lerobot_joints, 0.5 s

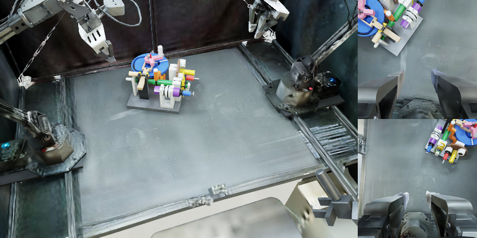R joints -8 -34 9 3 93 -6, 16 -238 353, 0 37 -93, 100 0 0, 28. L joints 10 -31 10 1 86 0, 50 217 336, 8 -40 -91, -99 -15 -1, 36. Camera -712 228 864, 64 -19 -74, -29 -96 0
{"right_j1.pos": -7.7, "right_j2.pos": -34.2, "right_j3.pos": 8.6, "right_j4.pos": 3.1, "right_j5.pos": 93.2, "right_j6.pos": -6.1, "right_grip.pos": 47, "left_j1.pos": 9.7, "left_j2.pos": -30.7, "left_j3.pos": 10.2, "left_j4.pos": 0.8, "left_j5.pos": 86.4, "left_j6.pos": 0.4, "left_grip.pos": 60}

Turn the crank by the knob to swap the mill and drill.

{"right_j1.pos": -7.7, "right_j2.pos": -34.2, "right_j3.pos": 8.6, "right_j4.pos": 3.1, "right_j5.pos": 93.2, "right_j6.pos": -6.1, "right_grip.pos": 47, "left_j1.pos": 7.4, "left_j2.pos": -31.4, "left_j3.pos": 8.4, "left_j4.pos": -1.3, "left_j5.pos": 90.6, "left_j6.pos": 3.2, "left_grip.pos": 61}
